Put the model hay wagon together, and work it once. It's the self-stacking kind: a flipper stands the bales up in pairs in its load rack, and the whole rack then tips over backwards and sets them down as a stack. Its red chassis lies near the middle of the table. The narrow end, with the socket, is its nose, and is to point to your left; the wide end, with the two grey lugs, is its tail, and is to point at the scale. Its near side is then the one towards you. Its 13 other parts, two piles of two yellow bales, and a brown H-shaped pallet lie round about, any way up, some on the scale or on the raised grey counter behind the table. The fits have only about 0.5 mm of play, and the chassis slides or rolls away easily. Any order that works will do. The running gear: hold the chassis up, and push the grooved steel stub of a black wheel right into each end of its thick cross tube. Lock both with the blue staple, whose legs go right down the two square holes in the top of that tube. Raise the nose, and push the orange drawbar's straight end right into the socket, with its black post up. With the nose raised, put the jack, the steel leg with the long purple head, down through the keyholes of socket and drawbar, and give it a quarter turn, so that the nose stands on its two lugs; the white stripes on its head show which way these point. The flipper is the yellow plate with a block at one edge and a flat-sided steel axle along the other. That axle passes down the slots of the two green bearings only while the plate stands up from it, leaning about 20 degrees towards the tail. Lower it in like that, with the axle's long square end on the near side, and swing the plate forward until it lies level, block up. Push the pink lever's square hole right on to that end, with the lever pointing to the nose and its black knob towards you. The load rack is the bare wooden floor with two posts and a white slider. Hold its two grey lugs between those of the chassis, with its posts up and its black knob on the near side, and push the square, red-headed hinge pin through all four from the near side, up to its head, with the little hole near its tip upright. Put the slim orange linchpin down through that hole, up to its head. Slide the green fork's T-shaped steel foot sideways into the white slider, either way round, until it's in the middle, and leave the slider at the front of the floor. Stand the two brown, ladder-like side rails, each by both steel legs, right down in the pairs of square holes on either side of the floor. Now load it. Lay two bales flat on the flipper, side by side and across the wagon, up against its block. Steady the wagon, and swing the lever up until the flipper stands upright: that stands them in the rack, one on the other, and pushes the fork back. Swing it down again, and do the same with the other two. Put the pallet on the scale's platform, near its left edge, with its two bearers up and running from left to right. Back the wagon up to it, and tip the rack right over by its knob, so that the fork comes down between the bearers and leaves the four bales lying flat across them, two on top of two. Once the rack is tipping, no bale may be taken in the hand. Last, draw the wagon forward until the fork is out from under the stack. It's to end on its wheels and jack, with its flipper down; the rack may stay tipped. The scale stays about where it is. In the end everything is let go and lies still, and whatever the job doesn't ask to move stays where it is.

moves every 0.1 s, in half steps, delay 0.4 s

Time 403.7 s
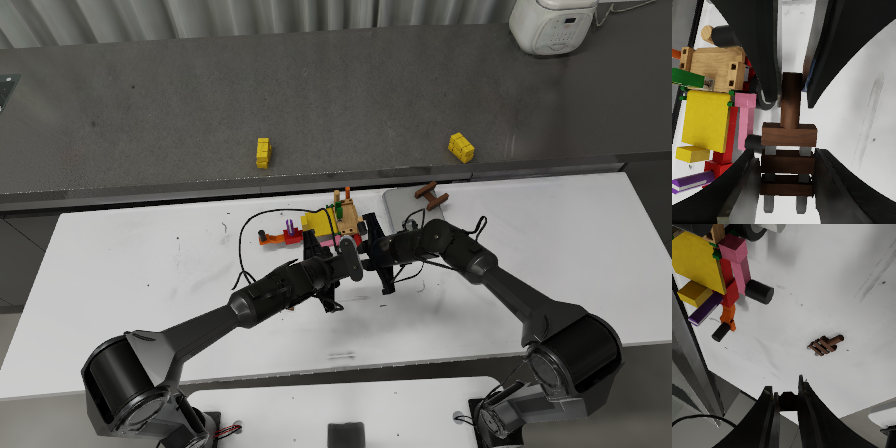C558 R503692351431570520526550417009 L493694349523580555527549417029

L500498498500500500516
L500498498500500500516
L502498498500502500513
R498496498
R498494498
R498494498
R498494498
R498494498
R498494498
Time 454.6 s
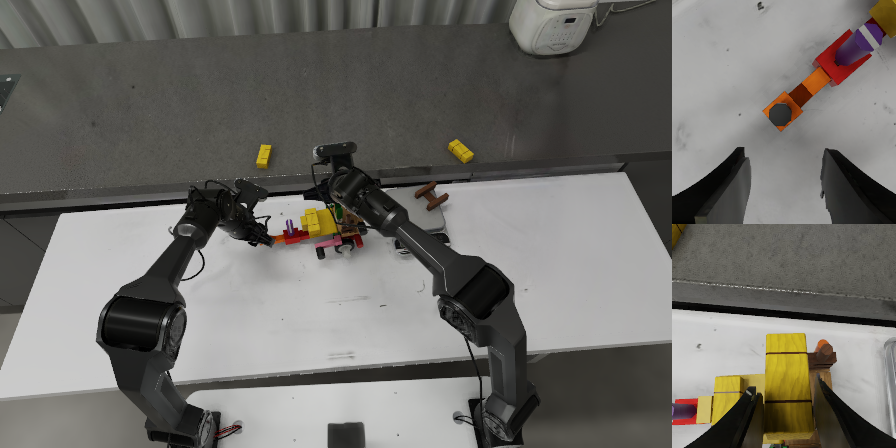C558 R495685391485579560597502523027 L448705374513595529585504448039

R480508509518492499500 L517512523505494488500
R481506511516492499500 L517512521505492488500
R483500513516490497500 L517512521505492488500
R485498513516490497500 L515512521505492488500
R487500513514490497500 L513510517504494490500
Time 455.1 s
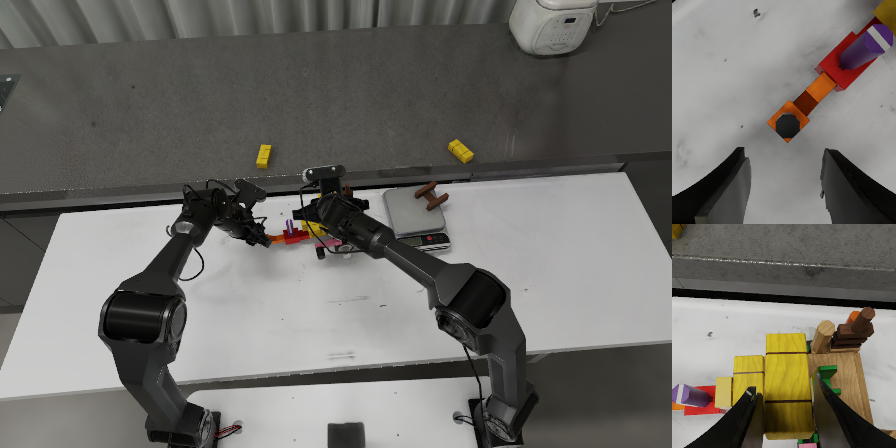C558 R490694386485576563598502521027 L447707376516594529583503444039

R487502513514490497500 L508506510502496494500
R487502513514490497500 L504502504
R487502513514490497500
R487498513514490497500
R487494515514490495500
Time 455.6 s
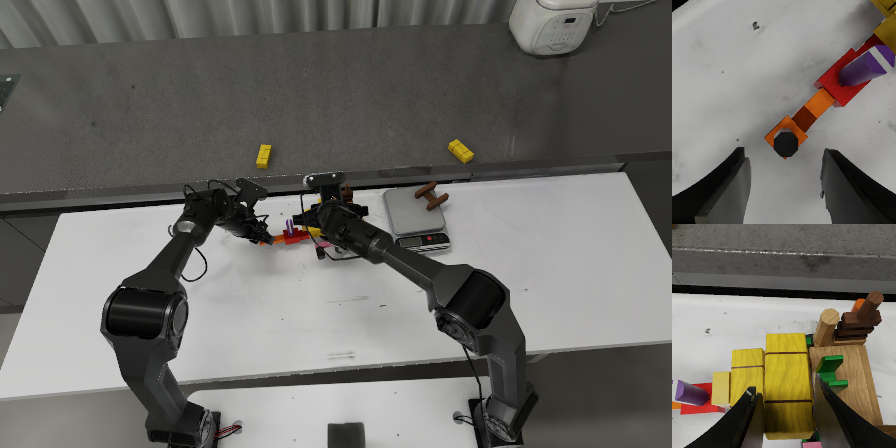C558 R490697385484576563598503520027 L449709378520593532584501446039

R487490515514488495500
R487488515514488495500
R487490515514488495500
R487488515512488495500
R491492514510490494500
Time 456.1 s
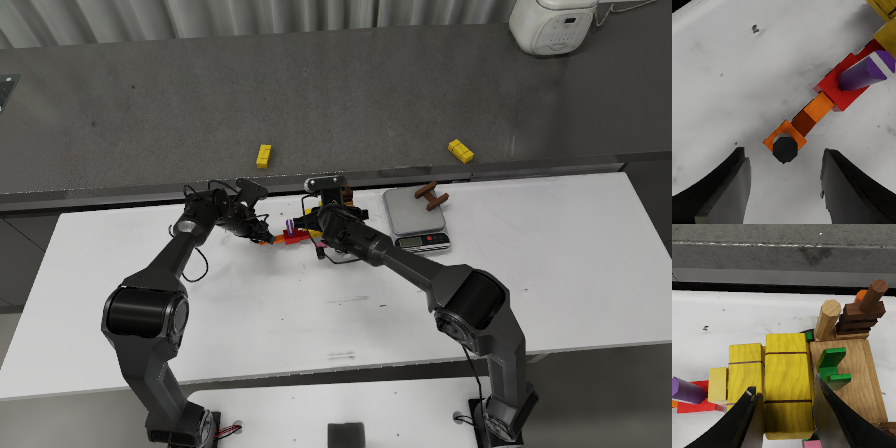C558 R490699385484575564598504519027 L449709378520593532584500446039

R494494510508494494500
R496496506506496496500
R498496504
R498496502
hold
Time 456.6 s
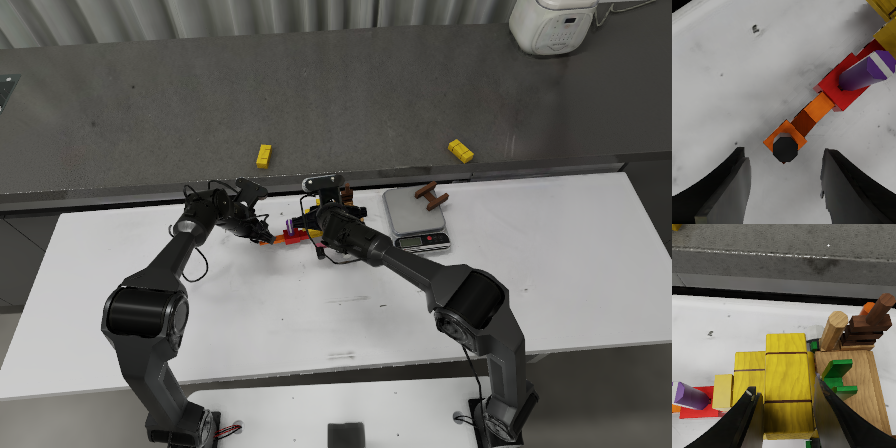C558 R489698386483573566597502524027 L449709378520593532584500446039

hold
R506502502 L504516504
R510506502 L508532510
R506516500 L507540512502500498500
R504524498 L507540512
R504526500 L508532510
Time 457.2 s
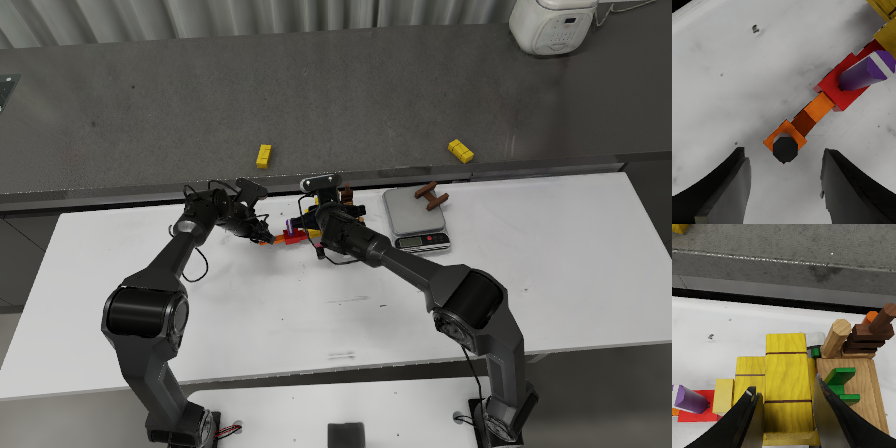C558 R488698387482572567597500525027 L449709378520593532584500446039

R502530500 L508526510
R502532500 L508516506
R502530498 L508508504
R504528498 L506502500
R504528496 L506500500
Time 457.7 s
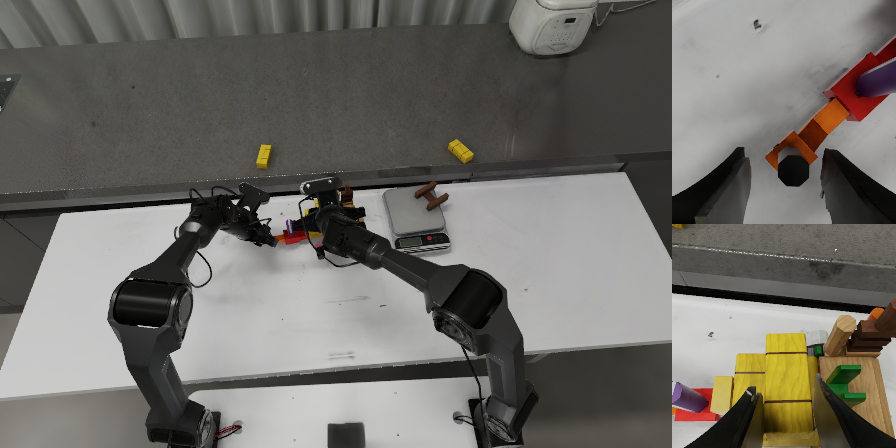C558 R488700387482571568597500526027 L450717381520592532585500447039

R504526496 L508498500
R502528494 L508498500
R502532494 L506498500
R504530492 L504498500500502500460
R504528492 L502498500500500500460
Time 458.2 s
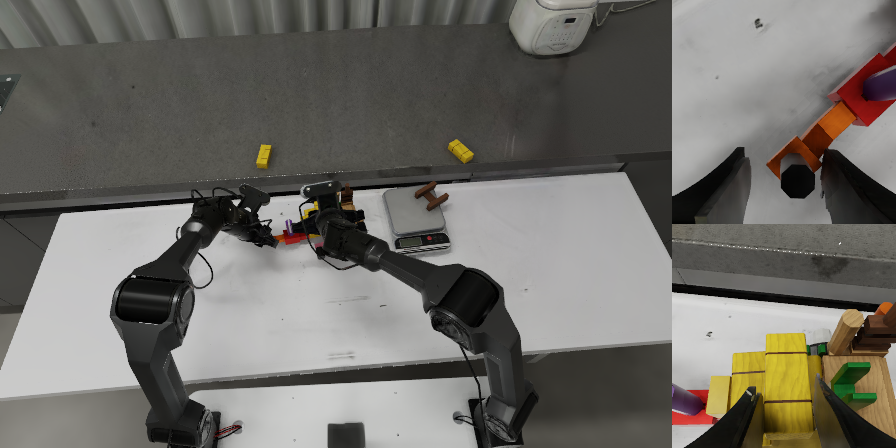C558 R488703387481570569597501526027 L450718381520592532585500448039

R504528492 L502498500500500500476
R506526492 L502498500500500500485
R506526492 L500498500500500500485
R504526492 L500500500500500500485
R504524492
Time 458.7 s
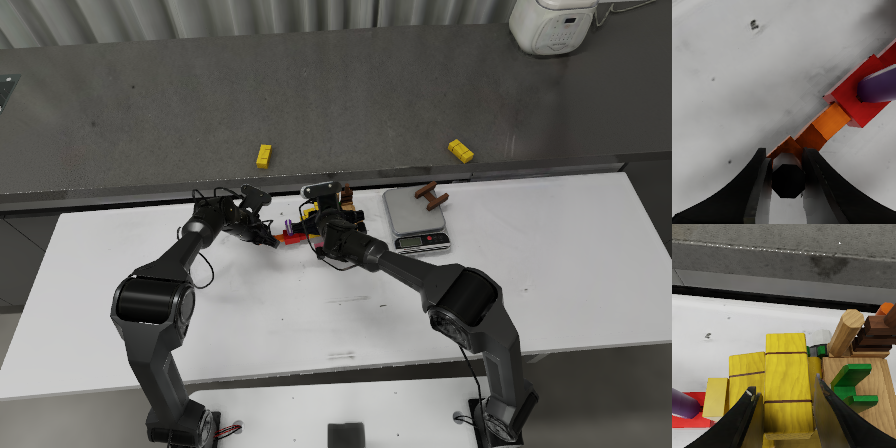C558 R488703388481570569597501526027 L450718381521592532585500447016

R504522494
R502520494
R500516494
R498512496
R498488502
R500488502
